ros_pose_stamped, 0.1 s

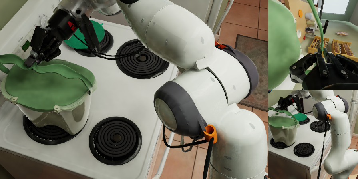R 470 401 351, -61 75 -27, -25 15 96, 17. Camera -76 288 911, 56 -18 -81, -29 -96 2
pose: {position: {x: 0.4701, y: 0.4010, z: 0.3508}, orientation: {x: 0.303, y: -0.738, z: -0.577, w: 0.174}}
gripper: {position: 0.0168}

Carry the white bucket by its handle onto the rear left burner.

pose: {position: {x: 0.4586, y: 0.4068, z: 0.3550}, orientation: {x: 0.321, y: -0.757, z: -0.549, w: 0.151}}
gripper: {position: 0.0000}
